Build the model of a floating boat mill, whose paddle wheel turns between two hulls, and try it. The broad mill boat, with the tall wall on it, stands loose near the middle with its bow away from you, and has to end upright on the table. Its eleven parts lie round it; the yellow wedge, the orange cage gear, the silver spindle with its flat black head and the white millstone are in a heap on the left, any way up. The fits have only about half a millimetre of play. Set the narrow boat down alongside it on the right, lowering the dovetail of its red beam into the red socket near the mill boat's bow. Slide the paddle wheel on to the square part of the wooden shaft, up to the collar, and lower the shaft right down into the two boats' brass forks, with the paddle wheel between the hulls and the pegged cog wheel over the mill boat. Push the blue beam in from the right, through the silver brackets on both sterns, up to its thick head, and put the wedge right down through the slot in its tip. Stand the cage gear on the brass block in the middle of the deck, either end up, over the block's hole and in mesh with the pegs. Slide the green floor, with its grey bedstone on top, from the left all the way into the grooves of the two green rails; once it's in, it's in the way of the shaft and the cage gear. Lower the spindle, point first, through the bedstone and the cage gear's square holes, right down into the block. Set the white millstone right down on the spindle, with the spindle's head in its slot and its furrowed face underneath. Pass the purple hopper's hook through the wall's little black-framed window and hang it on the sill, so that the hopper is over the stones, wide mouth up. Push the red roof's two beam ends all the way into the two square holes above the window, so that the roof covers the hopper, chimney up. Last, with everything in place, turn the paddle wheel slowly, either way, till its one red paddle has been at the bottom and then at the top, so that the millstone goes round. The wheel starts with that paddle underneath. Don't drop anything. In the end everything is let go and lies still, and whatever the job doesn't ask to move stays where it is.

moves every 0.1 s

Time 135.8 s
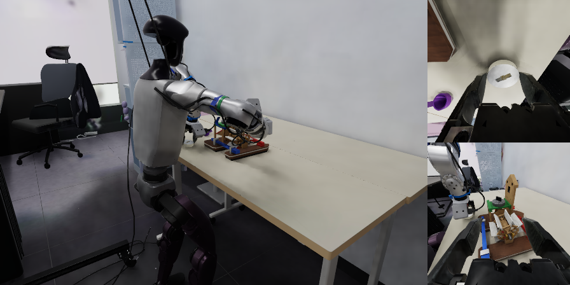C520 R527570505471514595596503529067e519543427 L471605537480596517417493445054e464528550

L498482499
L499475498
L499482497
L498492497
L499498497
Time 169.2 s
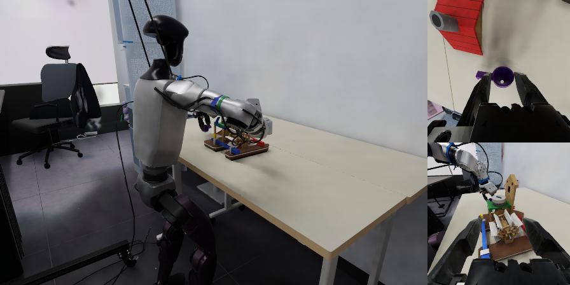C520 R527570505471514595596502529067e519543427 L491598574515597517441523422038e443536557

L501496501
L502496501
L502496502
L502496501
L502496501
L502497501
L501498501
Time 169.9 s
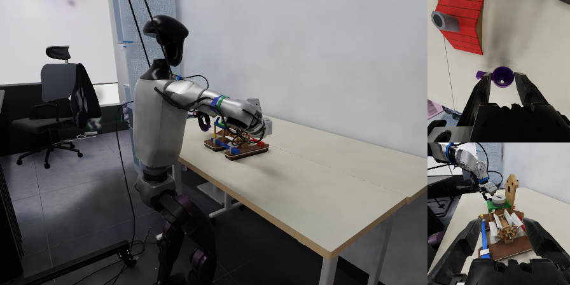C520 R527570505471514595596502529067e519543427 L491597574516597517441523422038e443535557

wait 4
L505491492496501496490
L509482485493501492490
L513473475488501488490
L515468468484502486490
L516465466483502485490
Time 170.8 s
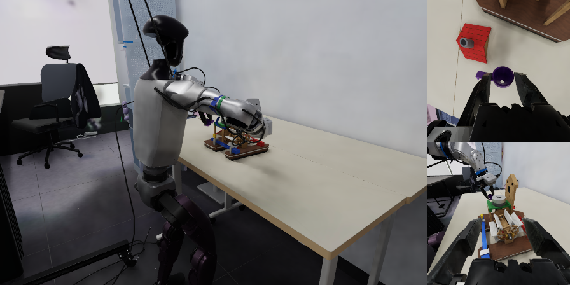C520 R527570505471514595596502529067e519543427 L495587568530595505444522420038e438532557

L517464465483502484490
L517465464483502484490
L517465465483502484490
L517466465483502484490
L517467465483502484490
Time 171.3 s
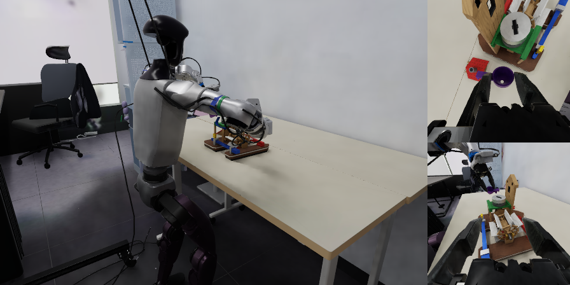C520 R527570505471514595596502529067e519543427 L502571554551585484448516416038e434529557

L516470465482502484490
L515472466482502485490
L515476466482502485490
L515480469483502485490
L510487477488501490490
